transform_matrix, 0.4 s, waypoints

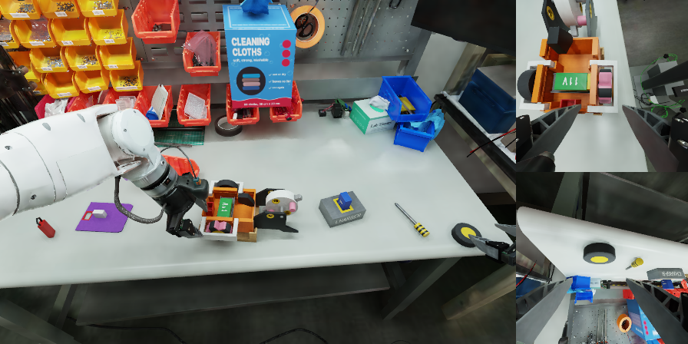R 394 -572 73, 81 18 -56, -22 98 0, 83. L 489 110 86, -1 -35 -94, -98 18 -6, 62. Camera 96 17 658, 68 -8 -73, -12 -99 0
right matrix: -0.548 -0.216 0.808 0.394 -0.123 0.976 0.178 -0.572 -0.828 -0.002 -0.561 0.073; gripper: 0.083
left matrix: -0.187 -0.982 -0.005 0.489 -0.919 0.177 -0.352 0.110 0.347 -0.061 -0.936 0.086; gripper: 0.062

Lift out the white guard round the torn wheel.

right matrix: -0.548 -0.216 0.808 0.394 -0.123 0.976 0.178 -0.571 -0.827 -0.002 -0.562 0.073
left matrix: -0.194 -0.981 -0.008 0.488 -0.920 0.184 -0.345 0.107 0.340 -0.060 -0.938 0.078; gripper: 0.022
